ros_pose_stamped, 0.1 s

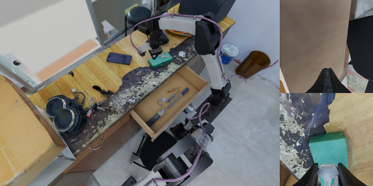R 431 -283 89, -2 -1 -100, 91 -41 -1, 24. L 56 -77 -53, 61 2 -79, -79 0 -61, 0. Camera 44 180 764, 34 -30 -89, -67 -74 0
right_pose: {position: {x: 0.4312, y: -0.2828, z: 0.0886}, orientation: {x: -0.841, y: -0.542, z: 0.012, w: 0.001}}
right_gripper: {position: 0.0241}
left_pose: {position: {x: 0.0557, y: -0.0772, z: -0.0533}, orientation: {x: -0.671, y: 0.669, z: -0.222, w: 0.233}}
left_gripper: {position: 0.0000}

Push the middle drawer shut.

right_pose: {position: {x: 0.4313, y: -0.2828, z: 0.0886}, orientation: {x: -0.840, y: -0.542, z: 0.012, w: 0.001}}
right_gripper: {position: 0.0166}
left_pose: {position: {x: 0.0557, y: -0.0777, z: -0.0515}, orientation: {x: -0.669, y: 0.669, z: -0.226, w: 0.231}}
